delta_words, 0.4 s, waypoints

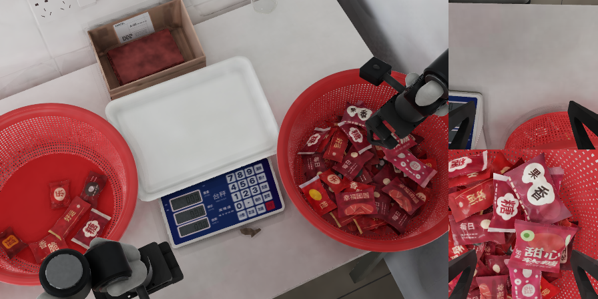R 308 1074 533, -19 98 9, 72 8 69, 89. L -140 1052 226, -2 100 1, -90 -2 -44, 89. Camera 1181, 0 91 41, 100 0 0

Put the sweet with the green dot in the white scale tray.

R right 23 down 16 near 1 tipnear 2 cw 11 tipright 2
